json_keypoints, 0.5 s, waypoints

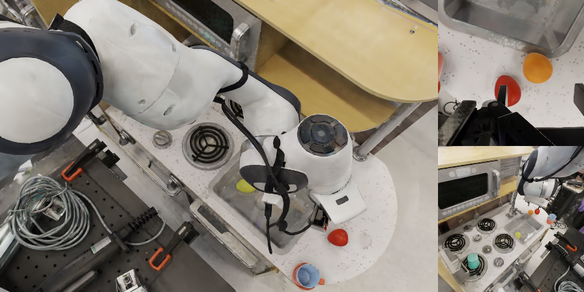R 620 -291 155, 11 -26 -96, 92 39 0, 70. Camera 332 -240 960, 26 26 -93, 70 -71 0
{"arm": {"points": [606.2, -260.6, 270.4, 578.4, -308.9, 155.0, 661.2, -273.8, 155.4]}}

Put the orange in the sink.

{"arm": {"points": [615.9, -268.4, 257.9, 586.9, -319.5, 144.1, 670.4, -286.1, 143.3]}}
